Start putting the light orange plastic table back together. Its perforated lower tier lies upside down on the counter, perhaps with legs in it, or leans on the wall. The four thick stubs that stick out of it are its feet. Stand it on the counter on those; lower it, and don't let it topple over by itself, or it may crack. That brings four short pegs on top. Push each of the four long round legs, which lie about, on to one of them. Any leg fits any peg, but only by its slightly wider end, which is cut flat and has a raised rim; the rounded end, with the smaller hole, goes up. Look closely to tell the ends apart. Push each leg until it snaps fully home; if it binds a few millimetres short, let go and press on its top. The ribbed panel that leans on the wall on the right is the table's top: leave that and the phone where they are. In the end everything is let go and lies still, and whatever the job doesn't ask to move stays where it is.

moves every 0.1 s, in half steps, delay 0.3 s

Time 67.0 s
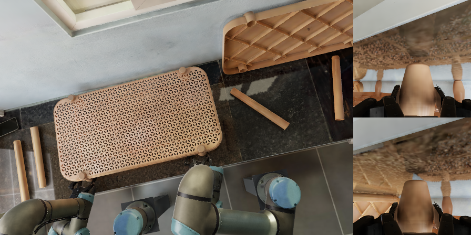C578 R496874280523535591403503523056 L350875246533535588406504534055

R504510499 L504508499500500500490
R504508499 L504508499
R504506499 L504504499
R502504498
R502504498
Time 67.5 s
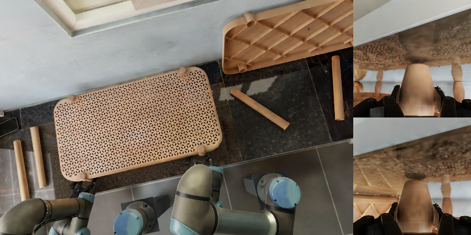C578 R496876279523535591403503523056 L350876246533535588406503534055

R502504498
R502502498
R502502498
R502502498
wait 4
R502502500500500500520 L502500500500500498520
R502502500500500500520 L502500500500500498520
R500502500500500500520 L502500500500500498520
R500500500500500500514 L500500500500500500514
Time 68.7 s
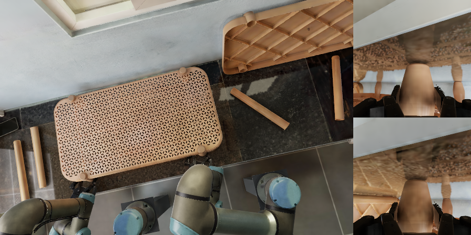C578 R496876279523535591403503523056 L350876246533535588406503534055

hold
hold
hold
hold
hold
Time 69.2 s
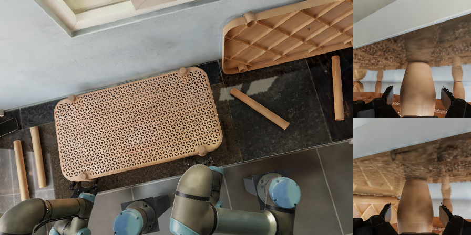C578 R496876279523535591403504523076 L350876246533535588406504534075

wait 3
R498500489 L496500489
R494500477 L492500478
R491498468 L485498469
R489498468 L485498469
R491498470 L485498469
R489498468 L487498471
R491498468 L487498471
R491498472 L488498474
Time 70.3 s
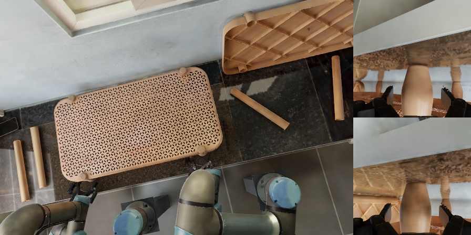C578 R495876273523535591403504523076 L348876240533535588406504534075

R492492474 L488492474
R490486474 L488486474
R491482472 L486482473
R491484472 L488484474
R493484472 L488484474
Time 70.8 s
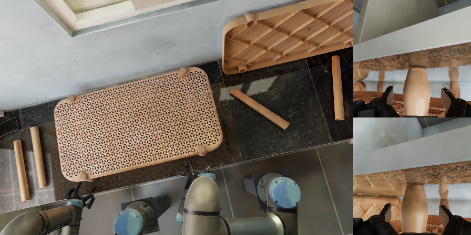C578 R493875267523535591403504523076 L346875234533535588406504534075

R491482472 L488484474
R491482472 L486482473
R491486480 L489486480
R494482487 L492480486
R497476491 L495476491
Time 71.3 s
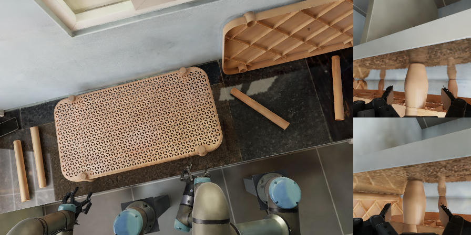C578 R492872261523535591403504523076 L344872228533535588406504534075

R496468489 L493468491
R496468489 L494468489
R496468489 L493468491
R496468489 L495468491
R496468489 L493468491
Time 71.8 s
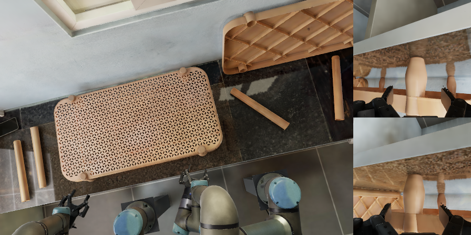C578 R491867258523535591403504523076 L343867225533535588406504534075

R495472491 L493472491
R497484495 L495484493
R498494498 L498494498
hold
hold
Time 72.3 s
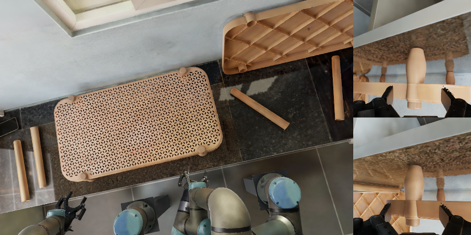C578 R490860256523535591403504523076 L342860223533535588406504534075

hold
L496500499498502500500
L486506500491506492500
L471516501480510484500
L457526503469514478500
L445530503460516475500
L431530502452518471500
L420528505444516472500
